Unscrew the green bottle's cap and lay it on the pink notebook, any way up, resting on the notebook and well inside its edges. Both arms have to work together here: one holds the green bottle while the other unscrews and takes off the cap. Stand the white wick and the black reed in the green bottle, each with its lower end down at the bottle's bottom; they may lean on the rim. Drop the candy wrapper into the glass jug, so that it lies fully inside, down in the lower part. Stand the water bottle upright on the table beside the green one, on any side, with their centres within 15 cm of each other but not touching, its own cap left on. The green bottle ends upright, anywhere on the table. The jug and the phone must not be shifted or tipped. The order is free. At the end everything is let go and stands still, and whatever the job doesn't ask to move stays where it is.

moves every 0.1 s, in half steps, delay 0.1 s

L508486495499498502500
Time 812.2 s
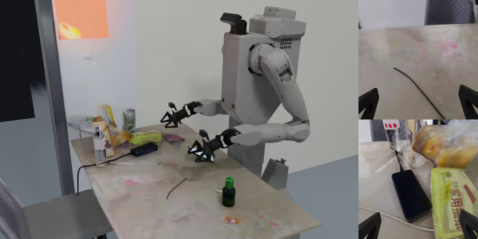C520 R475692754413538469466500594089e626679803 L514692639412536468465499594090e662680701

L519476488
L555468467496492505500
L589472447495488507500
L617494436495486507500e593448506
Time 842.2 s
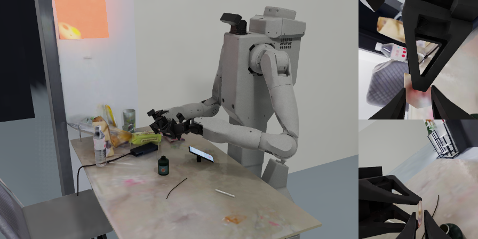C520 R475676683507502400416553495007e555685804 L475676682417535544550581530028e624675632

R499502502502500501495
hold
hold
hold
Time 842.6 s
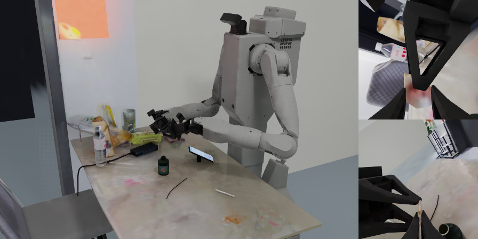C520 R475676683507502400416553495002e555685804 L475676682417535544550581530028e624675632

hold
R500500500500500500505
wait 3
L500500500500500500518
L500500500500500500518
L500500500500500500511
hold
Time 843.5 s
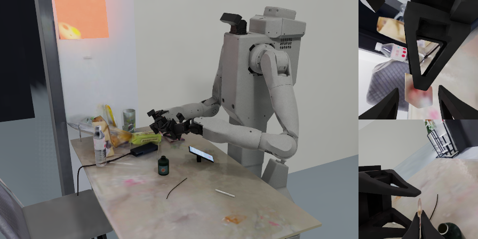C520 R475676683507503400415553496002e556685805 L475676682417535544550581530044e624675632

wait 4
R499500521 L502502482
R498498540 L505502462
R487500576506508502500 L526514446502494490500
R476506602513514505500 L546530442505488481500
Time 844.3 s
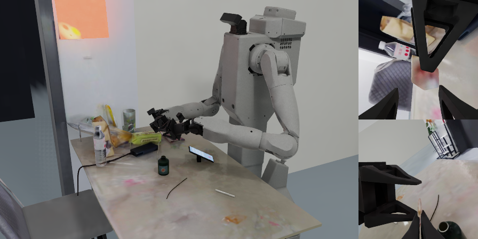C520 R474675687506502400415553496002e557684808 L475675677417534543550581531045e626674630

R468508618523524508500 L581548442508482467500
R460510622528532510500 L603556439511478459500
R464506623529532513500 L612558432509478457500
R467510622530532511500 L612560430509476457500
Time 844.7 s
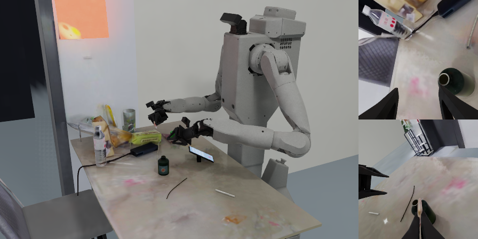C520 R465675711486517402414546520002e563682822 L490682663421551534561566543045e639669626

R464510623530534511500 L612556432509476457500
R462510622530534511500 L613558435512476455500
R463510621530532511500 L614558433512476455500
R463508621530532511500 L612558432510476455500
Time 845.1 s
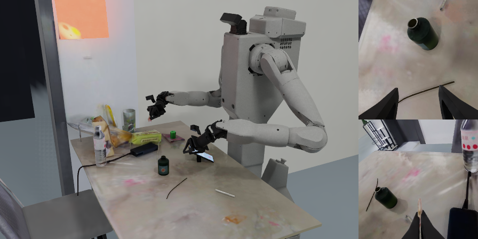C520 R456676736461535415420532550002e570678834 L511692647434570525568542560045e654661622

R460506622530534511500e525472554 L613558435510476455500
R460506622530534511500e521472552 L612554432512476455500
R462504622530532511500 L604554436511476459496
R457502625530534511500 L596556439508478460500
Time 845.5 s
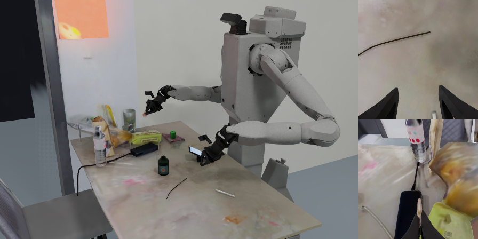C520 R446676762438547437434512574002e575674843 L532701633453586521565517574044e665653619

R459504619528534510500 L575558457507484469500
R460506617528532510500 L557558467506488479500
R461506620528532510500e505482527 L531550484504494489500
R456506627530534511500e499482527 L514542497
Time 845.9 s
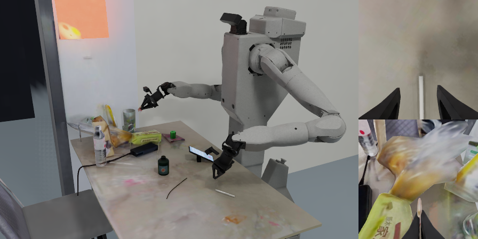C520 R437677786422551464454491588002e577671847 L545712624468592520558502581041e670648617

R460504617528532510500 L503530503
R462502605524528511500 L499520502
R471502579519522507500 L498508499
R477502564515518505500 L499502497
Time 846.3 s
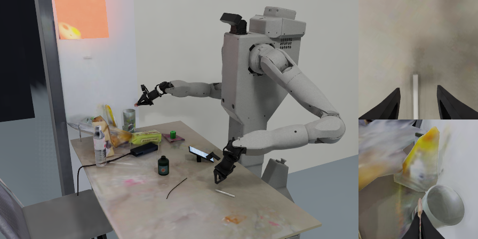C520 R429677810413549492475471593002e577669850 L546717624470593522558499582041e670649619

R482498543509512505500e488488515
R488496528507508505500e491486518
R493496514506502502500
R498500506
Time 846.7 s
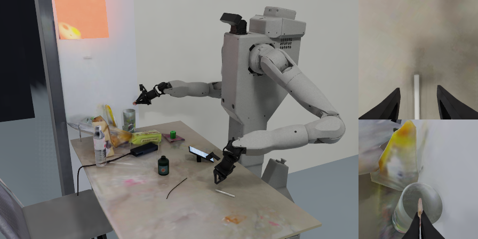C520 R426677818412547502484465592002e575668851 L546717624470593522558500582041e670649619

hold
R502504501
hold
hold
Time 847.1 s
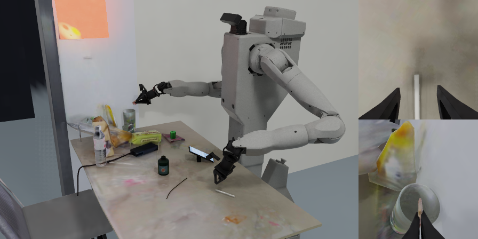C520 R426677818412547502484465592002e575667852 L546717624469593522558500582041e670649619

R495506502 L498518499
R487512506 L496534499
R476522513 L494546500
R467524514 L492542499
R474512512 L492524497
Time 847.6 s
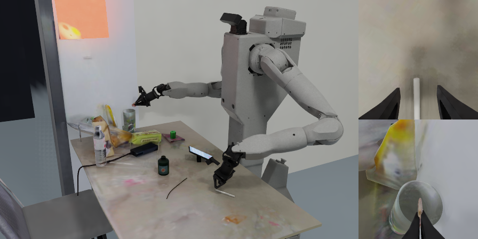C520 R423681819412547502484465592002e574667852 L546725624470593522558500581041e669651620

R478508509e479488511 L497514497
R478510507e481488512 L497510497
R479512511 L497510497
R483504511 L497508501
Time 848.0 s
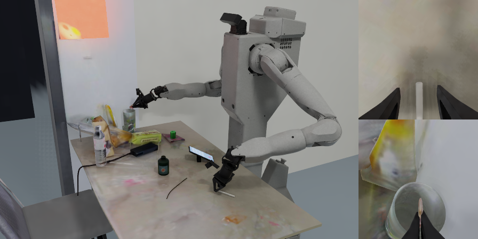C520 R419685821412547502483464592002e571666853 L546728624470593522558500582041e668653621

R487502506 L497506501
R488504504 L497506501
R486508503 L498506499
R486506503 L498504499
